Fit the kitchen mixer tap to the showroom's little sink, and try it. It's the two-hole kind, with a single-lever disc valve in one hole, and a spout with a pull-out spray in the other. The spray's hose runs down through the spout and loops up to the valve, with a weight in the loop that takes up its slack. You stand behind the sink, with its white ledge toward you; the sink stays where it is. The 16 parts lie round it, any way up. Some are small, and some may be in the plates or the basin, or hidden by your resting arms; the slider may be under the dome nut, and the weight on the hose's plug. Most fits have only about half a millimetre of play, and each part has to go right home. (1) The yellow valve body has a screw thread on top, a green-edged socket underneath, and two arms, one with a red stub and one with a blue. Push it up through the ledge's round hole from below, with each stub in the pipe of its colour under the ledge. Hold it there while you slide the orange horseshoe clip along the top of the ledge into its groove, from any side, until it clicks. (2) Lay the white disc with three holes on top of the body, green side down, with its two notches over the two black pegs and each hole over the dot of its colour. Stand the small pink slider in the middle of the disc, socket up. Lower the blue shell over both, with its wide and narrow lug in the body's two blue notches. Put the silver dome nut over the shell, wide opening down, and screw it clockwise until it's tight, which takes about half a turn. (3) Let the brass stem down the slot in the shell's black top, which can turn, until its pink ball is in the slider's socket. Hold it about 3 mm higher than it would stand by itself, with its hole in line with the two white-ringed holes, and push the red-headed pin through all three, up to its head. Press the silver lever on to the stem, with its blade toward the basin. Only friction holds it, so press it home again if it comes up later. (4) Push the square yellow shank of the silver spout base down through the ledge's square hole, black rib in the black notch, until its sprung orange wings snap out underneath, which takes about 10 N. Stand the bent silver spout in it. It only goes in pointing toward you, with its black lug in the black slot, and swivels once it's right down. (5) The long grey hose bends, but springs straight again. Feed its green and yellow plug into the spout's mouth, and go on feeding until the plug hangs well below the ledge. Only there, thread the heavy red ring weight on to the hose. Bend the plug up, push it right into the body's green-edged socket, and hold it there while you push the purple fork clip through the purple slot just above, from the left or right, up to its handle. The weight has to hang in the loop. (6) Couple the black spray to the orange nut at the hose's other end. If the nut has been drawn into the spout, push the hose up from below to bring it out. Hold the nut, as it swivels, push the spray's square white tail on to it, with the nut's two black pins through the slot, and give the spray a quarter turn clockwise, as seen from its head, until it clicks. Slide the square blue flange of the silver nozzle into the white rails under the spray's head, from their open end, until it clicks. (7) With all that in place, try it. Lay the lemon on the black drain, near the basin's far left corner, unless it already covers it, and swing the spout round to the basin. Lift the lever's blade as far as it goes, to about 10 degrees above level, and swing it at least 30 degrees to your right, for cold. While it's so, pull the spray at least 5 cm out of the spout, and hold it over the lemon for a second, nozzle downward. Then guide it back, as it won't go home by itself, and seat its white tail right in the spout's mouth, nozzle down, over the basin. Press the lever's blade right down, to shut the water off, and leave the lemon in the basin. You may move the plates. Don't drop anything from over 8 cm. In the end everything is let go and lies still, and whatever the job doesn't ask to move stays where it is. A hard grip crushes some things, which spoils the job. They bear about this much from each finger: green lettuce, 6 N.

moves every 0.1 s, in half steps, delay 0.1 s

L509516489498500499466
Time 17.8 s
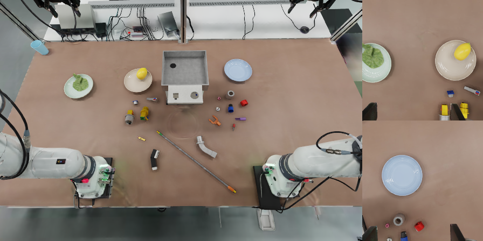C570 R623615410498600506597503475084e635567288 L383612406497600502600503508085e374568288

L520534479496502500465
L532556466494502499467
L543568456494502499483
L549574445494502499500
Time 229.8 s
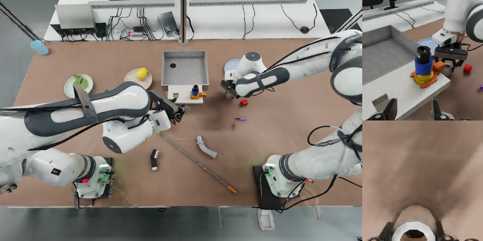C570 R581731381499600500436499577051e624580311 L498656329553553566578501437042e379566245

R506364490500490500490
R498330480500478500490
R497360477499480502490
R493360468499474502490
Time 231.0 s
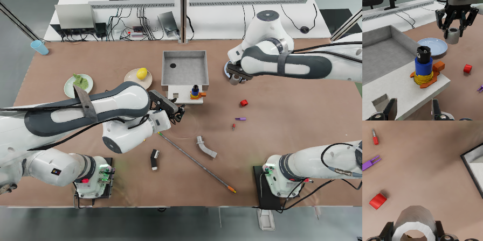C570 R571675374503600502409501542051e626565277 L498656329553553566578501437042e379566245

R390376439496446507490
R386382437496444507490
R379392430494444506490
R374400427493444508490
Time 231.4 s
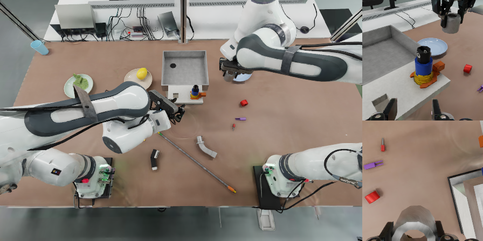C570 R556658367502600503402502518051e625565271 L498656329553553566578501437042e379566245

R383418430493448508490
R391434437491452507490
R400448445491456507490
R421464460490466505490
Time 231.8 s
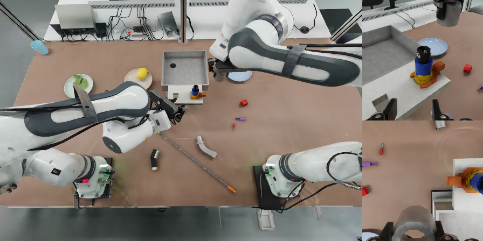C570 R542645357501600504400502495051e624565270 L498656329553553566578501437042e379566245

R419472463491468504490
R416474461491466504490
R423476465493468503490
R424482468495470501490
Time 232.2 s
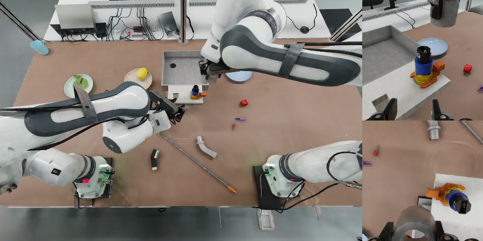C570 R531642352500600502402500482051e622565273 L498656329553553566578501437042e379566245

R432486473496472500490
R447490480496476500490
R451498485496478502490
R456502488496480502490
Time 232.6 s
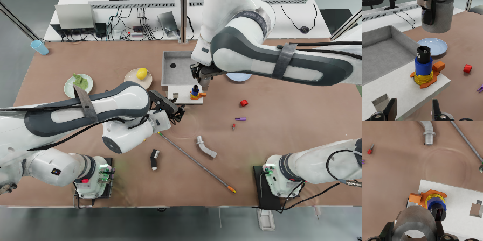C570 R523641349500600501404500474051e619567276 L498656329553553566578501437042e379566245

R464502490497482501490
R464504490497484501490
R467504489499484502490
R471502490499486502490
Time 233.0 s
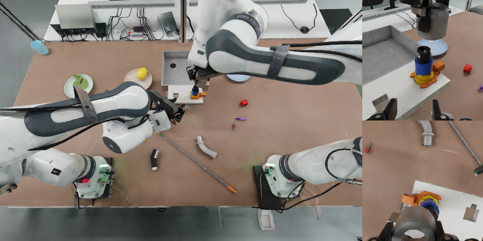C570 R520643348500600500405500470051e618567279 L498656329553553566578501437042e379566245

R473502491498486503490
R474502493498488503490
R473502495500488504490
R473504495500488504490
